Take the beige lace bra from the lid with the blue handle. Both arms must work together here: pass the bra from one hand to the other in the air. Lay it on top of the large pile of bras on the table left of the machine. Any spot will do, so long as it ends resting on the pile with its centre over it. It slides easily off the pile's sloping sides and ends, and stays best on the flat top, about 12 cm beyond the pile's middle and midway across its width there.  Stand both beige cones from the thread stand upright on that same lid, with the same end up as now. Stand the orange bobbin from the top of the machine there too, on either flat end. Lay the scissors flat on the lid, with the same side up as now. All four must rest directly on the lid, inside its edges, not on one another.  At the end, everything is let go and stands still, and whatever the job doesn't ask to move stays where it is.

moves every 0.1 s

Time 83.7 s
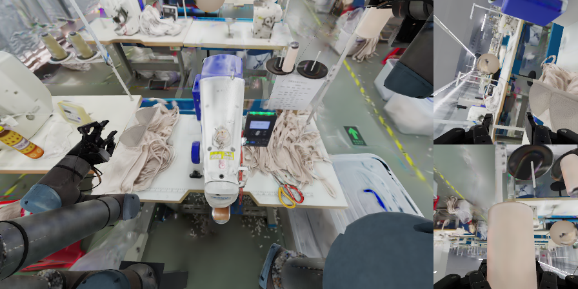C554 R614536392520529593402500521055 L398614356507518598519596481044

R508477468
R505486480
R503493489
R501498495
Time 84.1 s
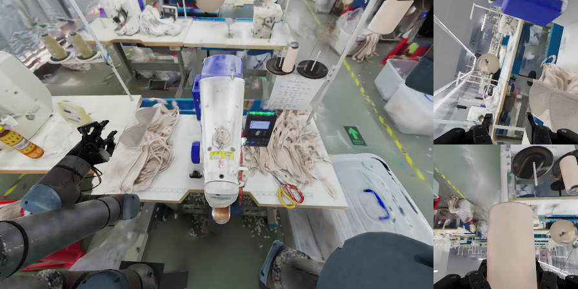C554 R615531386520529593402500521055 L398614356507518598519596481044

R501500498
hold
hold
hold
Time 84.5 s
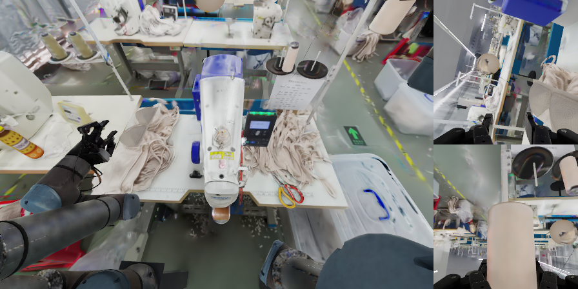C554 R616531385520529593402500521055 L398614356507518598519596481044

hold
hold
hold
hold
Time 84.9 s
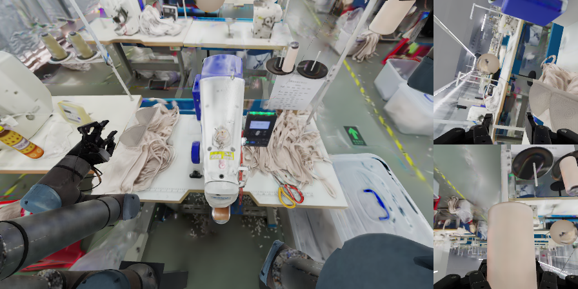C554 R616531385520530593402500521055 L398614356507518598519596481044

hold
hold
hold
hold
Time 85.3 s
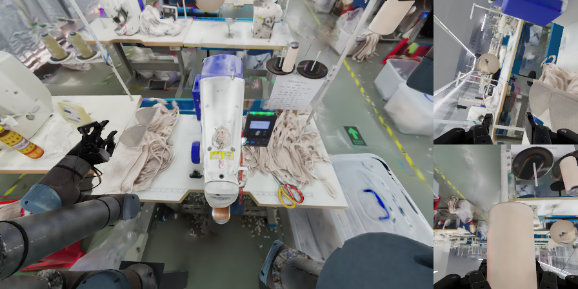C554 R616531386520530593402500521055 L398614356507518598519596481044

hold
R505505503
R520519511
R543543523498500500490
R571573535497500499490
R599606541495501499490
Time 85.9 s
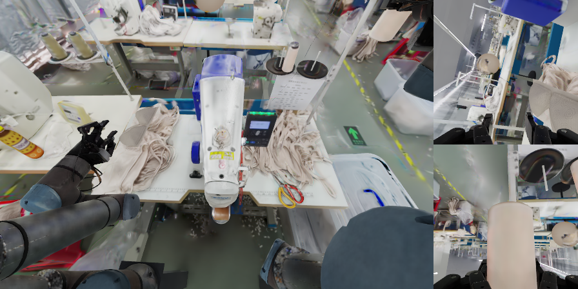C554 R624540391520530593402501521055 L398614356507518598519596481044

R585591533496501499490
R603616529496501500490
R577588519
R597618513497500500490
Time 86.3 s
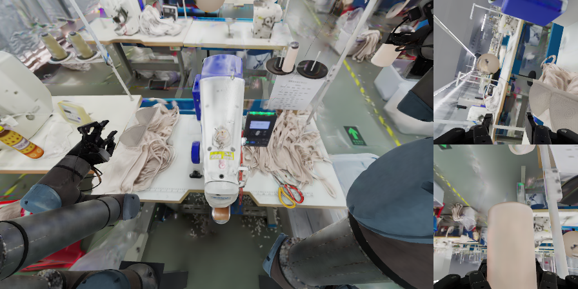C554 R647565399521533592402502522055 L398614356507518598519596481044

R574592507
R594626498497500500490
R572599495
R589632483
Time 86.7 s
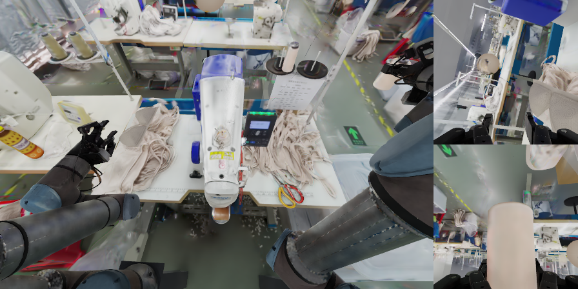C554 R667591400521535591402502522055 L398614356507518598519596481044

R567603484
R580635468498501501490
R559604472
R567633456
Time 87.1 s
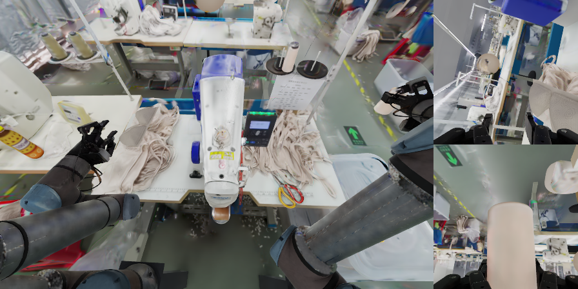C554 R685619394521537591403502522055 L398614356507518598519596481044

R549602464
R552626448
R537596458
R537615443
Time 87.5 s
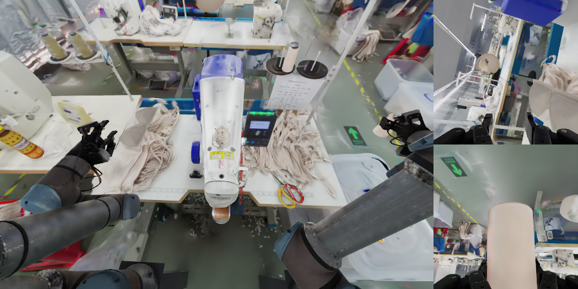C554 R697646384522537590403502523055 L398614356507518598519596481044

R525587455
R523601444501501501490
R517606437
R512585449
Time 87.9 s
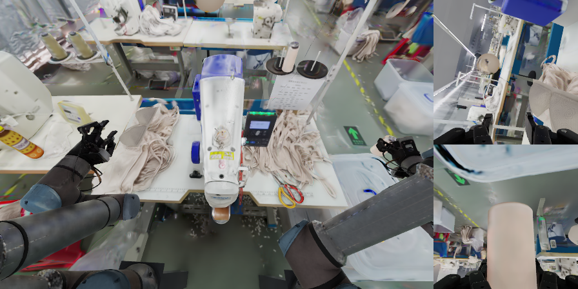C554 R703670371522537590403501523055 L398614356507518598519596481044

R506583447501501501490
R502571453
R499557462501501500490
R499539473
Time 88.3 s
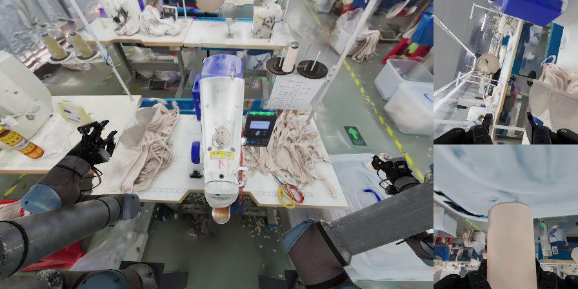C554 R705688360522537590403500524055 L398614356507518598519596481044

R498524484
R499512491
R499506495
R500503497
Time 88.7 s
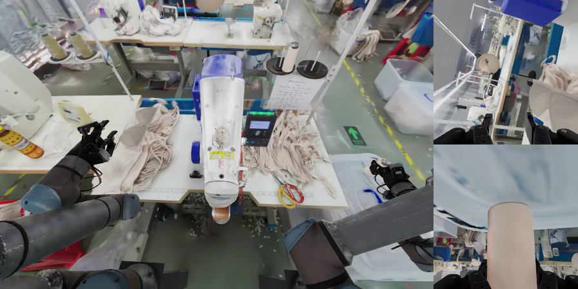C554 R704692357523536590403501524055 L398614356507518598519596481044

R500502499
hold
hold
hold
